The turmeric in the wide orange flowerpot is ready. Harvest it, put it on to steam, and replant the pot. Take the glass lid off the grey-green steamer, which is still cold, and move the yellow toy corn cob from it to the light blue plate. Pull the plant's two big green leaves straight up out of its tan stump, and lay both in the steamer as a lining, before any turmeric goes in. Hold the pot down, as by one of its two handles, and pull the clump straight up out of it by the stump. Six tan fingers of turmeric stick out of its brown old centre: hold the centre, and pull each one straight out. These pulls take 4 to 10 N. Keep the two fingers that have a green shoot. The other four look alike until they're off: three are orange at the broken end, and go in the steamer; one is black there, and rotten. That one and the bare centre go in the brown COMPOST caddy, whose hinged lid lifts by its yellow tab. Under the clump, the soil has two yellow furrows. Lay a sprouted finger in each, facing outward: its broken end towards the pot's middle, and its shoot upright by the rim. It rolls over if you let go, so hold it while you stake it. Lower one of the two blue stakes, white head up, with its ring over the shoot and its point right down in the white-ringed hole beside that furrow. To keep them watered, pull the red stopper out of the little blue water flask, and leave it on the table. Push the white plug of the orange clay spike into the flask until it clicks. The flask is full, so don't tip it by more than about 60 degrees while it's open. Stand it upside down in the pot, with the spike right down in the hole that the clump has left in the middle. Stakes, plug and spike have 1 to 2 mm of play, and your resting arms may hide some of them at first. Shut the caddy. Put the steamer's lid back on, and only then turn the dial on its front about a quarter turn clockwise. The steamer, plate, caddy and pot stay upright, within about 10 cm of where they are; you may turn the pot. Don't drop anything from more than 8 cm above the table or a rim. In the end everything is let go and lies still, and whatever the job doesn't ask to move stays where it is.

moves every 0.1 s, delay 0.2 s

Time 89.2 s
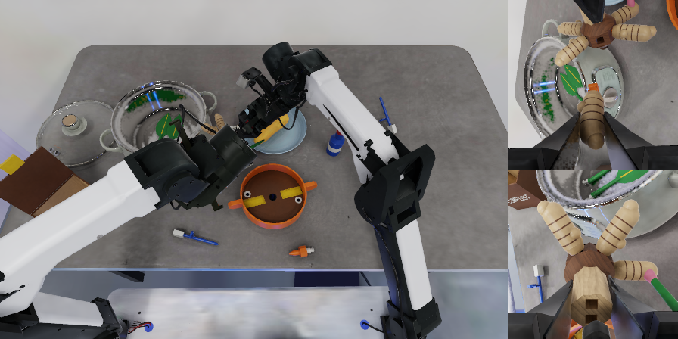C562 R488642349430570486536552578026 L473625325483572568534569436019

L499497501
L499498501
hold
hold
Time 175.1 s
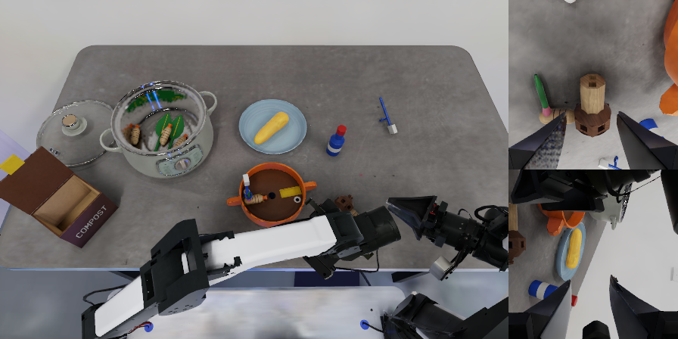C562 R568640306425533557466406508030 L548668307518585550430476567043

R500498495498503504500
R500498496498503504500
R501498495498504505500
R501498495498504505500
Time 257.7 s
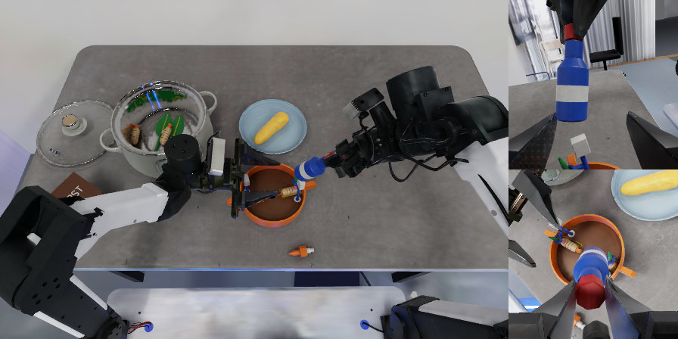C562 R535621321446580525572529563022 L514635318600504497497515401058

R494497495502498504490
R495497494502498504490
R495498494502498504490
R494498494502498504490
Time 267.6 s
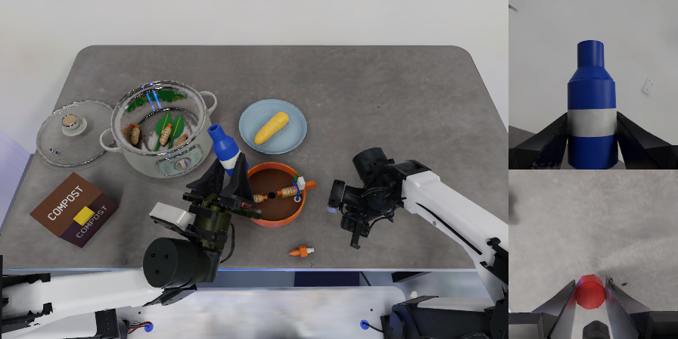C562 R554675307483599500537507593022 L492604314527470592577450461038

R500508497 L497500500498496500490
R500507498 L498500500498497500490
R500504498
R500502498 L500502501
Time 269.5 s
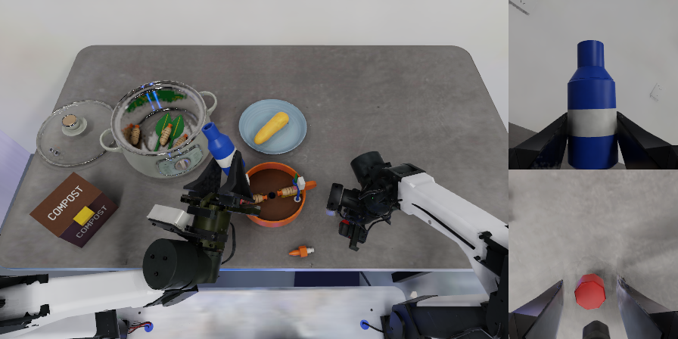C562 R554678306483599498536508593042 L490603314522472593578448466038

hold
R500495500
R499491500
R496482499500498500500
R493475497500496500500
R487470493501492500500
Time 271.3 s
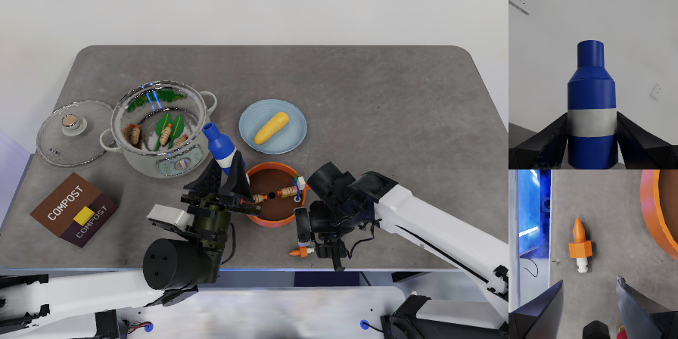C562 R534667294483598495495504600042 L490603314522472593578448466038

R494505497501497500500
R494504497501497500500
R494504497501497500500
R494504497501497500500
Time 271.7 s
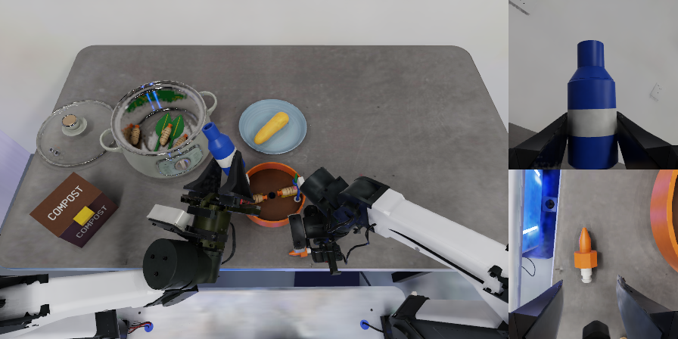C562 R531668293483598495490503599042 L490603314522472593578448466038

R495503498
R498502500
hold
hold
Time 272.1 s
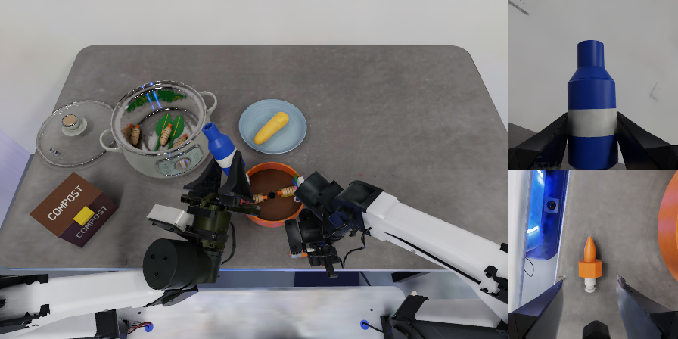C562 R529669292482598495486503599042 L490603314522472593578448466038

hold
R499505500
R499508500
R497514500
R496517501
R496514501
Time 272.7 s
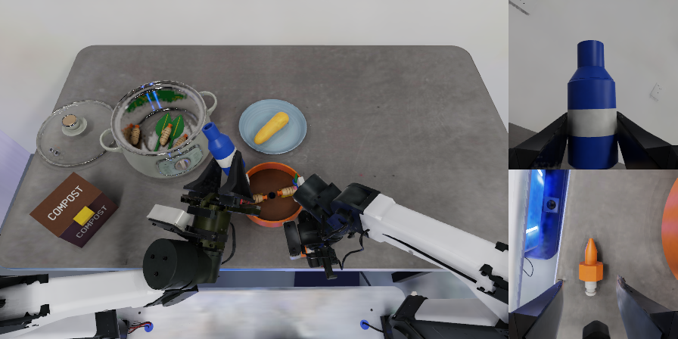C562 R529672291483598495486503599042 L490603314522472593578448466038

R496511502
R497510501
R498510501
R498509501
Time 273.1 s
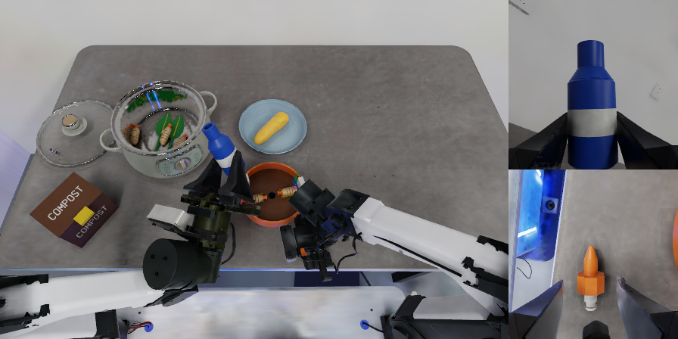C562 R528676291483598495486503599042 L490603314522472593578448466038

R498508501
R498508500
R498508500
R498506501
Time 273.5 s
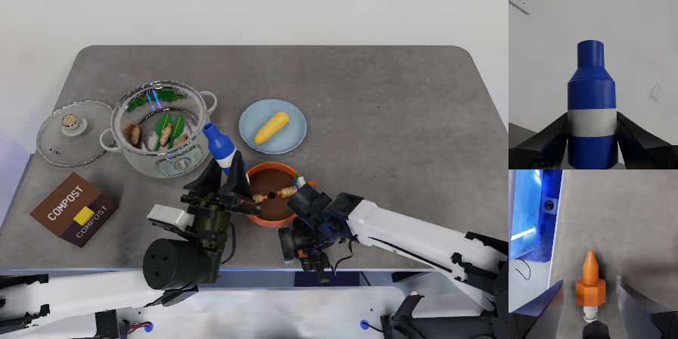C562 R527680291483598495486503599042 L490603314522472593578448466038

R499503501
hold
hold
hold
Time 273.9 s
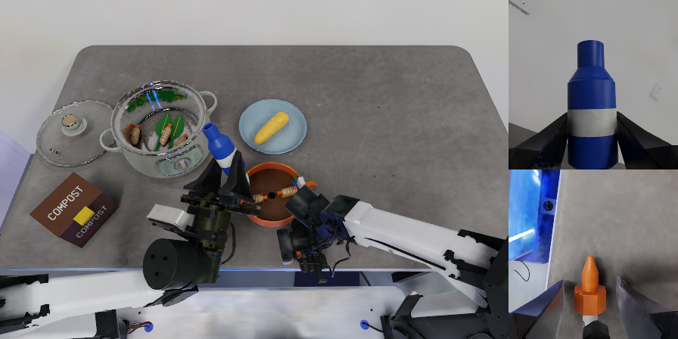C562 R527682291483598495486502599042 L490603314522472593578448466038

hold
R500500500501500500460
R500500500501499500460
R500500501500500500473
R500500501500500500478
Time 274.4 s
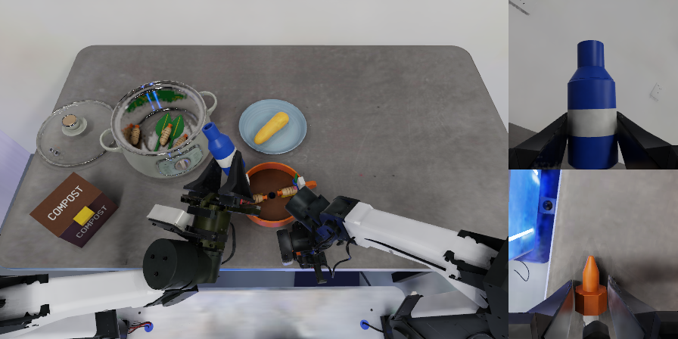C562 R527682291483598496486502599025 L490603314522472593578448466038

R500499500500500500478
R500499500500500500478
R500495500
R500491500
R499482502
R498476503499500501490
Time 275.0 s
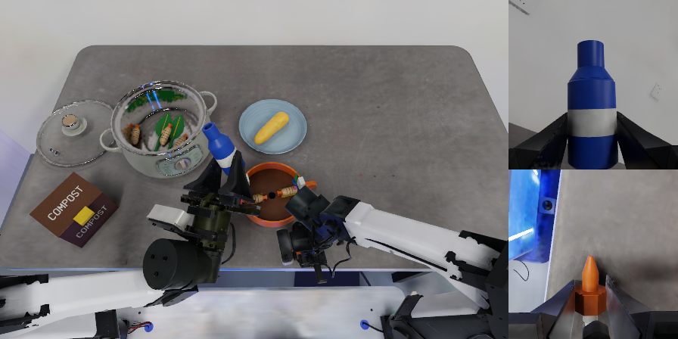C562 R527682291483598496486502599023 L490603314522472593578448466038

R492467508498502505490
R488462511496503507490
R480459518495504511490
R476460522493505514490
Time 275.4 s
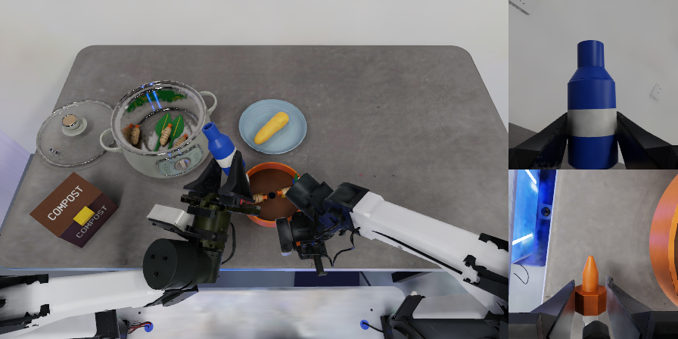C562 R524671295479598496488501599023 L490603314522472593578448466038

R473460524492506515490
R472459525492506516490
R471459525493506516490
R471459525492506516490
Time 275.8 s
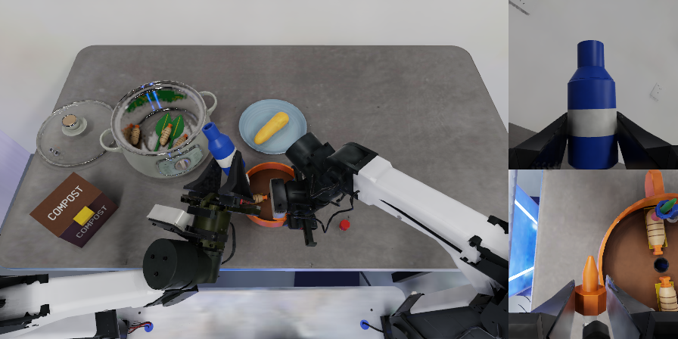C562 R514655305462592493494506600023 L490603314522472593578448466038

R471458525492506516490
R471459526492507516490
R471459526492507517490
R471459526492507517490
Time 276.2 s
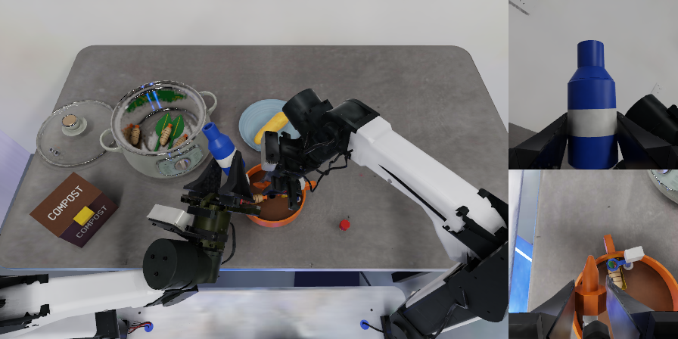C562 R503638316443582490501512599023 L490603314522472593578448466038

R471458527492506517490
R471457527492506516490
R472458525492506516490
R472458522491506516490
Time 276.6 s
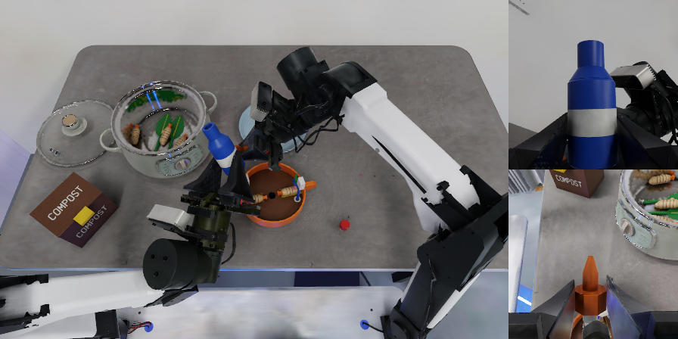C562 R492622328426567490506521598023 L490603314522472593578448466038

R474455513491503517490
R477453504491501517490
R480450491491498518490
R481449481491496518490
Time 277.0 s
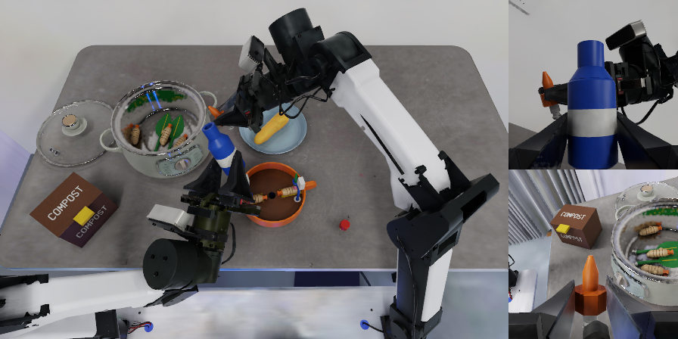C562 R482605335414550490507531595023 L490603314522472593578448466038

R484452476491494517490
R487453475493494517490
R492469480494496513490
R496480484496497509490
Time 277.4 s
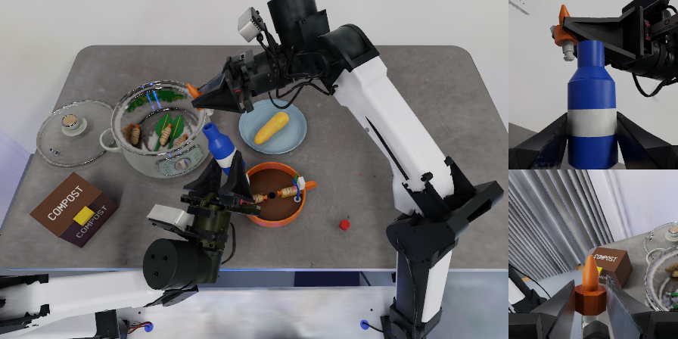C562 R476588329406529482495542591023 L490603314522472593578448466038

R499493491498498505490
R500500494500499503490
R500502498
hold
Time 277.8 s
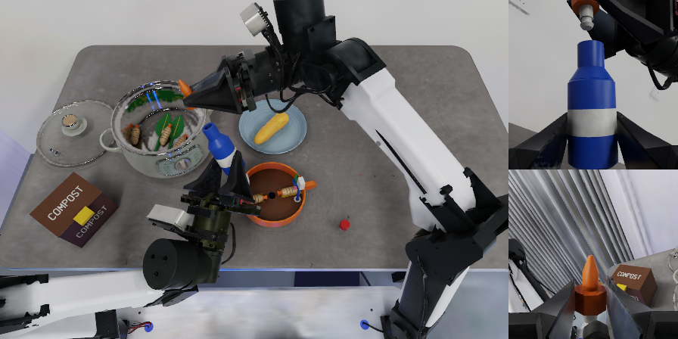C562 R475581324404519478488546588024 L490603314522472593578448466038

R499498500
hold
hold
hold
